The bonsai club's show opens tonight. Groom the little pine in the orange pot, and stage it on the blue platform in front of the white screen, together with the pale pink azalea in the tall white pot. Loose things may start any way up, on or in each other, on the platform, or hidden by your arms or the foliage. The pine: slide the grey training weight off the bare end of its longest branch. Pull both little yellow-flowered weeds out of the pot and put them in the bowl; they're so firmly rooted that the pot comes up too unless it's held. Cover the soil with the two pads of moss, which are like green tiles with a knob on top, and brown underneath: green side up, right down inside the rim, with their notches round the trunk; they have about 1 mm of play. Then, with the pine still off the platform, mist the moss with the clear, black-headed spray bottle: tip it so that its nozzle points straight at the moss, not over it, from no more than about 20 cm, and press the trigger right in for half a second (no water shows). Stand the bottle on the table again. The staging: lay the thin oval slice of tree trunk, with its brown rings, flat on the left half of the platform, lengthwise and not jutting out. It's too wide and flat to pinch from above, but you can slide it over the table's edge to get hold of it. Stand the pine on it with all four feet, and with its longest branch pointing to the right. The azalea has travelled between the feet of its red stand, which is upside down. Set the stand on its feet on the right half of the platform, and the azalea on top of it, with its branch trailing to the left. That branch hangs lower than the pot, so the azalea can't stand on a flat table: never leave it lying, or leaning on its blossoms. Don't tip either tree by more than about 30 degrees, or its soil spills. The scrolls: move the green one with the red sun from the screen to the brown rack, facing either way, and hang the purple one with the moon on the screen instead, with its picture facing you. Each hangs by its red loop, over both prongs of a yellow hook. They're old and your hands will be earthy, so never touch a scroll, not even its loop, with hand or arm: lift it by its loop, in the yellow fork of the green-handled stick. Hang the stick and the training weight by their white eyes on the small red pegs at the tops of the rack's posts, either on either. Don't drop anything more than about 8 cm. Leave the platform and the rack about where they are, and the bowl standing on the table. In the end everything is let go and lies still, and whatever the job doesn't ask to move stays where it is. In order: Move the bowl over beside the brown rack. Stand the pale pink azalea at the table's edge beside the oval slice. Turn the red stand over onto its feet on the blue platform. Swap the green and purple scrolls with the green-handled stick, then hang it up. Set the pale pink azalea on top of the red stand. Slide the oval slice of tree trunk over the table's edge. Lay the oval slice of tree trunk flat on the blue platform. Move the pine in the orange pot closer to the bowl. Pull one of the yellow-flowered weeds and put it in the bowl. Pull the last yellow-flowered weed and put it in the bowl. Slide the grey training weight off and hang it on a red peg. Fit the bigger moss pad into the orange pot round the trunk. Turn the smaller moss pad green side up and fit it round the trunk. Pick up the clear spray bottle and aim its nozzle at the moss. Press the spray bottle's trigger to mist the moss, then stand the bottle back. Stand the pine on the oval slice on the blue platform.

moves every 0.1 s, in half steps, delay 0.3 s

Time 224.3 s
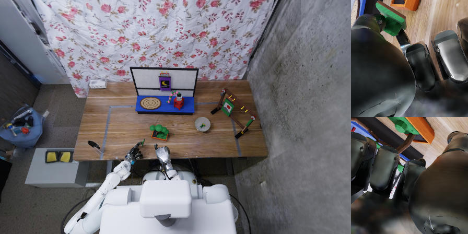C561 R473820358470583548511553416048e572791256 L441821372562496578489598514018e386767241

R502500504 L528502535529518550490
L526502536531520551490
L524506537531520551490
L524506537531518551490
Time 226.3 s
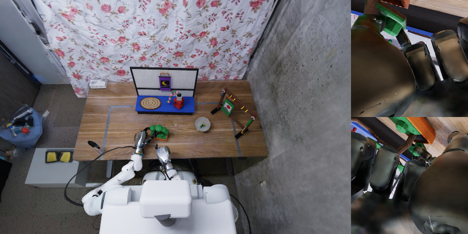C561 R473820358470582548511553416048e572791256 L461827396569546556447479582018e393780271

L508504498498498499490
L517508496497498498490
L517510496
L512514496
L505514496e515512491
L503508495e515510488
L501508491497498498490
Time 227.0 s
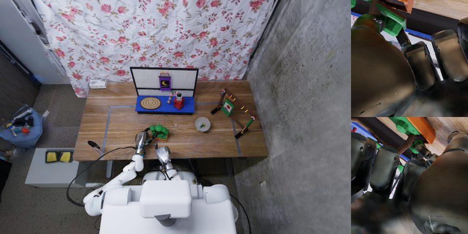C561 R473820358470582548511553416048e572791256 L462828396569546556446481582018e394781271

L501506491494498501490
L501502496489496502490
L501502498484496502490
L503504499483496504490
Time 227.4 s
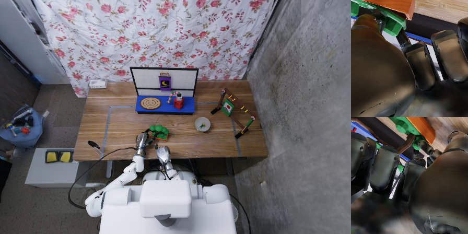C561 R473820358470582548511553416048e572791256 L463830395569546556446481582018e396783269

L504504501483496504490
L508502498490498501490
L513502499
L512504500498500496490
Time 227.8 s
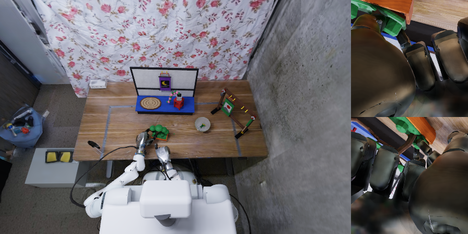C561 R473820358470582548511553416048e572791256 L463831395566554553444489582018e395782268

L511506502497500493490
L504508501496500488490
L500510500495500485490
L497510498496500483490
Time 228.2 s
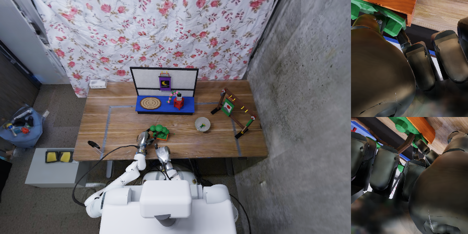C561 R473820358470582548511553416048e572791256 L464831395566555552443492582018e396783268

L497510498495500482490
L497510498494500484490
L497510498494500484490
L497510498497500491490
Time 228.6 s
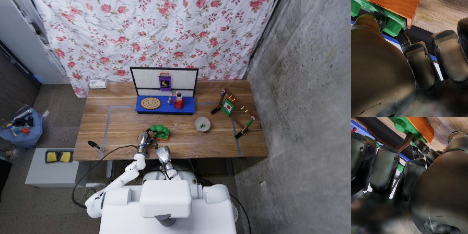C561 R473820358470582548511553416048e572791256 L465832396572547550443500582018e397783268

L497508498
L499508497
L499508497
L499508497
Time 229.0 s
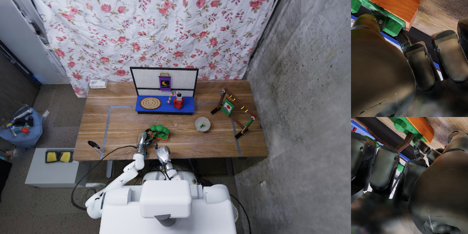C561 R473820358470582548511553416048e572791256 L464832396576542549443507582018e397783267

L498508496
L499508497
L498506499
L498506499
L499506497
L499506497
L498506499
L498506499
L499506497
L499506497
L498506499
L498506499
L499506497498500499517
L499504497498500499517
L499504497499500502511
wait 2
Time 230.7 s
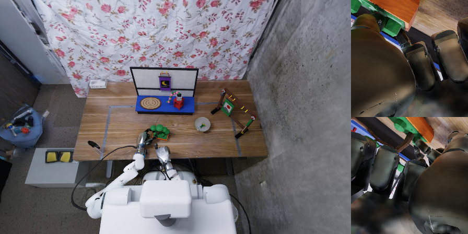C561 R473820359470582548511553416048e572791256 L464832396576542549443507582019e397783267

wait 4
L500490500
L500480500
L485470490
L470460483
